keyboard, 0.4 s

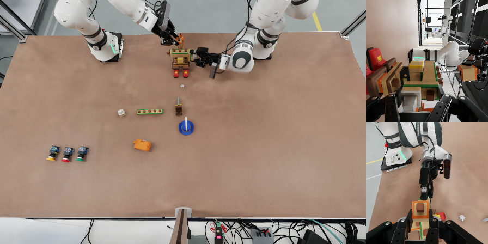R -47 670 688, 67 74 5, -14 19 -97, 32. L 27 787 692, -97 0 25, -1 -100 -1, 63. Camera 928, -2 94 33, 100 2 0

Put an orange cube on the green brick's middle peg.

R> d3 f4 w5 k8 q5 l1 x31 L> x40
